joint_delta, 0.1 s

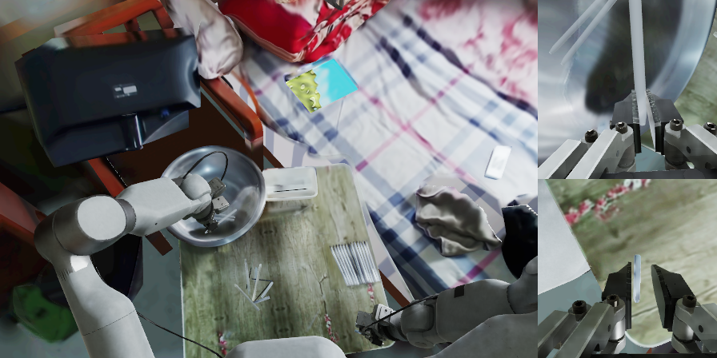R joints 64 34 -166 131 58 -8 9, 173 -270 84, 8 21 -97, 93 -36 -1, 19. L joints -50 -70 123 -87 -108 37 12, 496 177 135, 0 0 -100, -79 -62 0, 7. Camera 75 16 1336, 44 -3 -90, -6 -100 0

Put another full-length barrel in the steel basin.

R500500500500500500500501 L529475531581538472578493
